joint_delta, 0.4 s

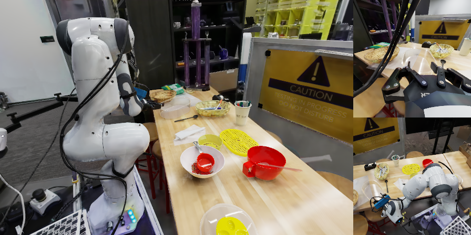R joints 70 11 -1 -137 -115 119 -29, 370 489 107, 94 24 -24, 25 -97 -1, 70. Camera -4 -505 551, 39 79 -47, 88 -47 -6

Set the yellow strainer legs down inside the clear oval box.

R499496499500501507491501
